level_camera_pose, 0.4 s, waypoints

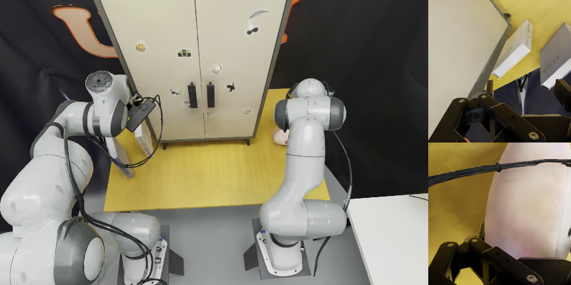R 453 1225 753, -19 98 -10, -42 -18 -89, 87. L -331 813 582, -7 93 35, -61 23 -76, 76. Camera 1313, -1 87 49, 100 1 0
R613806438481598490458482411087 L417703396493593535439523424076

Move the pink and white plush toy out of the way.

R613807439480597489458482411033 L404711400500597524446521419075
